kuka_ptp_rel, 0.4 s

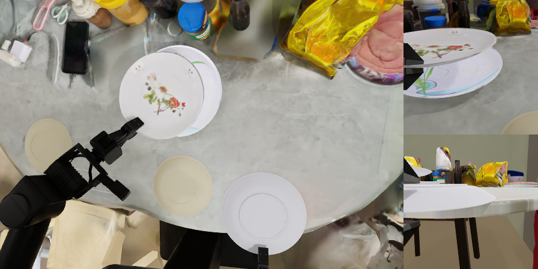R joints 56 -17 31 -70 -119 -21 78, -44 -238 9, 99 -1 -17, -17 0 -99, 47. L joints 30 26 -10 -116 -77 -23 -21, 309 95 92, 61 -59 -53, -41 35 -84, 3. Camera 303 -205 712, -3 19 -98, -1 -98 -19

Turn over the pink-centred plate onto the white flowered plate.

R: GRIP(46.3)
L: PTP_REL {A1 -4.70, A2 -1.25, A3 -3.17, A4 5.65, A5 -3.37, A6 -0.47, A7 1.42}
L: GRIP(0.0)
